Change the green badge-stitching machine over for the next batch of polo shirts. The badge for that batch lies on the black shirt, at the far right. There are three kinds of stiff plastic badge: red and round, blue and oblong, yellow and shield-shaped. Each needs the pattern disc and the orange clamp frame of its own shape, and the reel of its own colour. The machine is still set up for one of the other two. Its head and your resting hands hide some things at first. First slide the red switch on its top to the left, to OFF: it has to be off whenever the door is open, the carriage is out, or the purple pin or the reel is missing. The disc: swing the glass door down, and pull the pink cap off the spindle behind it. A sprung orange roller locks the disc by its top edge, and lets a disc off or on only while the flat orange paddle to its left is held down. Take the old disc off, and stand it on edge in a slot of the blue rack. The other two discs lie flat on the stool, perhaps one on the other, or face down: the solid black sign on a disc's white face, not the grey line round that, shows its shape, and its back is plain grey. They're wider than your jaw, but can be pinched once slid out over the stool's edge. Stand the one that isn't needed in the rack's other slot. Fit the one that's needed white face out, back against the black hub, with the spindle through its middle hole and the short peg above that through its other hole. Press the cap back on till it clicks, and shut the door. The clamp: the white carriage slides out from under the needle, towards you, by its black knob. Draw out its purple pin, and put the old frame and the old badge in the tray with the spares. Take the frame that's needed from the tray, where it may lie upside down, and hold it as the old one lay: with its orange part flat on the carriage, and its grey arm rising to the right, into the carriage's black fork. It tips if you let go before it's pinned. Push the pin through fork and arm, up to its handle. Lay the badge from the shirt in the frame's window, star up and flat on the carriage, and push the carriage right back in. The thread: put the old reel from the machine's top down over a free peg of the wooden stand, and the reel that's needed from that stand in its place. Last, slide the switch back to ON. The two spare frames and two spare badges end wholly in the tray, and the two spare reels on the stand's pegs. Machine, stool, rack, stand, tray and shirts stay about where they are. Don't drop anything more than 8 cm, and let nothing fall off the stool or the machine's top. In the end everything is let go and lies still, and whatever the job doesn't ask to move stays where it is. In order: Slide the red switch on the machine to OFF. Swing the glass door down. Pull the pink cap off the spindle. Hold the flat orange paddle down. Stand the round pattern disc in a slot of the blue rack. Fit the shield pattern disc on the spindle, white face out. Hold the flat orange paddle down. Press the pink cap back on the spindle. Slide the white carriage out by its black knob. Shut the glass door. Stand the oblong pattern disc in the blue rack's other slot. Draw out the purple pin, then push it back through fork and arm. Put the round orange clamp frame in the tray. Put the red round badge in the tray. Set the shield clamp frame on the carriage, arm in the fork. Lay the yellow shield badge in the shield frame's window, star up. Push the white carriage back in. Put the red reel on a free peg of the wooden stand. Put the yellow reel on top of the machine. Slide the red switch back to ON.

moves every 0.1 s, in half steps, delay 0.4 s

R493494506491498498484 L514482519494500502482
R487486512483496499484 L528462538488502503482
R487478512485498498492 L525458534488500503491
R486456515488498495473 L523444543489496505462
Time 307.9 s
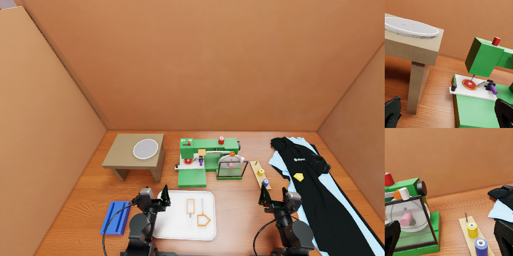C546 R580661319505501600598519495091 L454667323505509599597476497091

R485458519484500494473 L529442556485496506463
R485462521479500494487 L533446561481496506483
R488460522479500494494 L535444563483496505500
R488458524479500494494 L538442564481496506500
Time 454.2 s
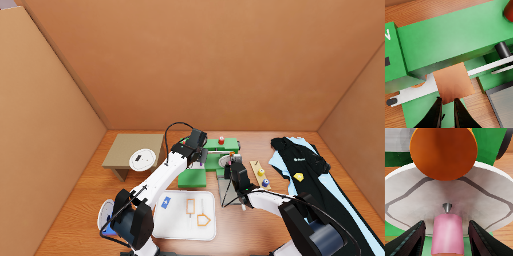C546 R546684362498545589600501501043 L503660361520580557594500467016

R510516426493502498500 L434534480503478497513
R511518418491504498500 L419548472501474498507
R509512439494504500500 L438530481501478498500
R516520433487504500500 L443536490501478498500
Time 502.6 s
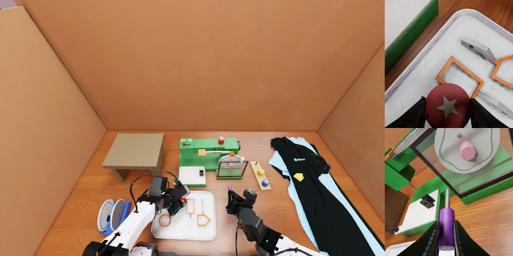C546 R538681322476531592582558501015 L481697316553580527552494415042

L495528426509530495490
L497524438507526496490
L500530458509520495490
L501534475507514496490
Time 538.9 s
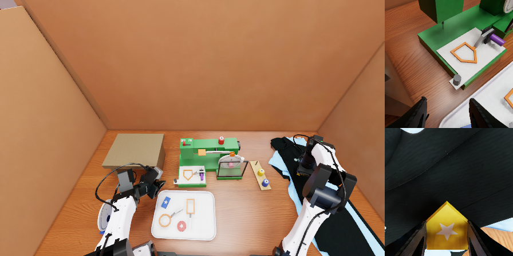C546 R645698353522598502448513416039 L456678337552557563577500436042

R491550490490502503490
R491546490488500503490
R491538492490498503490
R492536494490498503490
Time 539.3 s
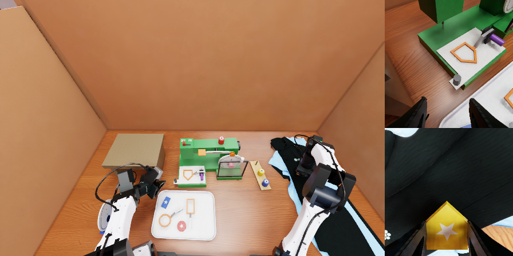C546 R646699354522597502441515421039 L456678337552557563577500436042

R492536494490498503490
R492534494490498503490
R492534494490498503490
R494532493490498503490
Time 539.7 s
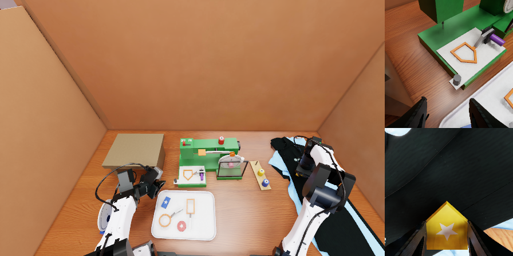C546 R645701353522598502440515421039 L456678337552557563577500436042

R496528493492500502490
R498518494
R499506498
hold
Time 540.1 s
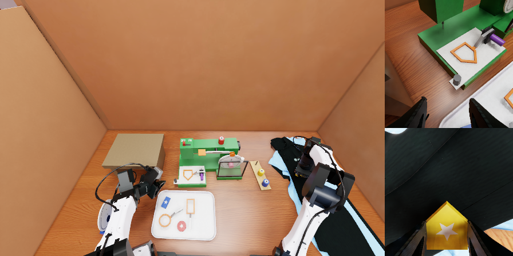C546 R645702353522598501440514421039 L456678337552557563577500436042

hold
hold
hold
hold
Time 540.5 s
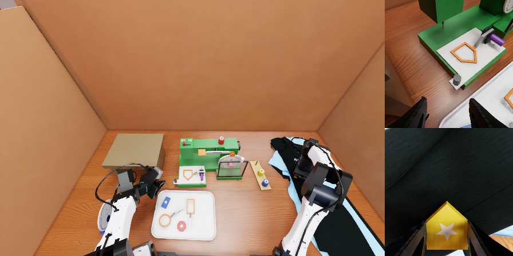C546 R645705352521598498440511420039 L456678337552557563577500436042

R500498500500500500518
R500498500500500500518
R504452507506500498511
R508406514511500495500
R511406516512492492500
R512422513514484490500
R509438504511470488500
